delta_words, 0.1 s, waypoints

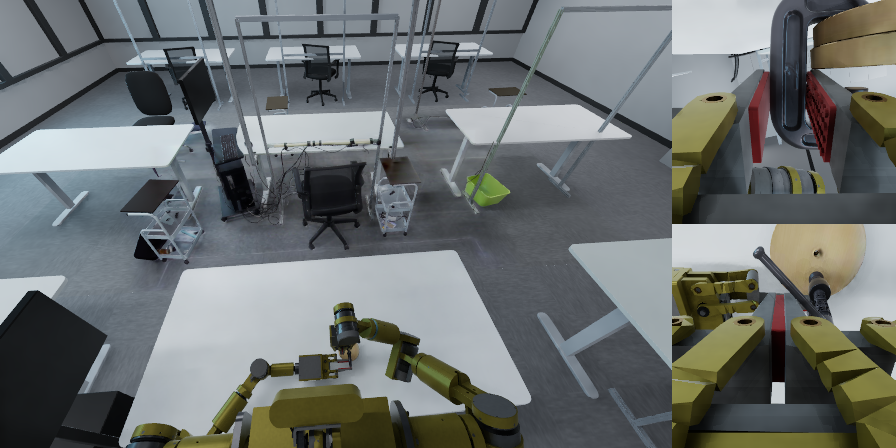R 18 1108 382, 0 100 1, 100 0 9, 0. L 43 1200 356, 99 10 10, -7 -21 97, 21. Camera 1261, 0 72 70, 100 0 0

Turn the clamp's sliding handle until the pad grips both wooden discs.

R right 39 up 4 away 23 tipaway 1 L near 2 tipaway 0 close 21
